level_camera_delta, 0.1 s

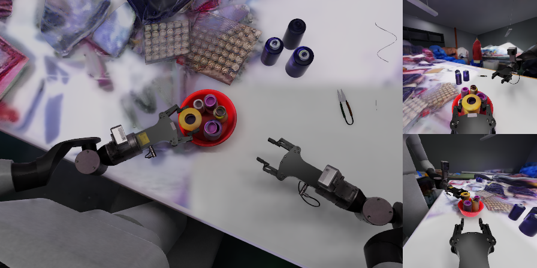R 122 752 69, -83 16 53, 52 -5 85, 47. L -74 761 151, 90 9 42, 42 1 -91, 57. Camera 856, -5 99 15, 100 5 0

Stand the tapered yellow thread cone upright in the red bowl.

R500500500500500500501 L502506500500500500483
